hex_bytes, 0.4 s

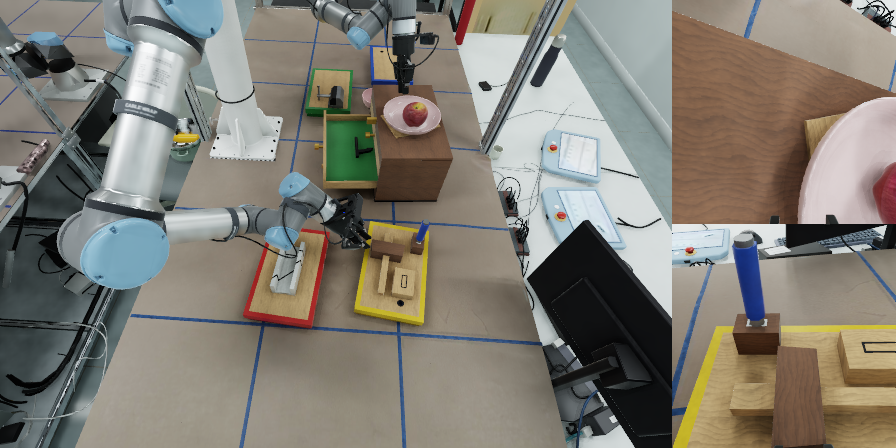R 105 898 563, 68 73 -10, -18 3 -98, 30. L 249 729 1091, 10 90 -43, 20 -44 -87, 35. Camera 1006, 1 82 57, 100 -1 0

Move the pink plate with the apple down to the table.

800800800800800800A867FE7FF861800800800998
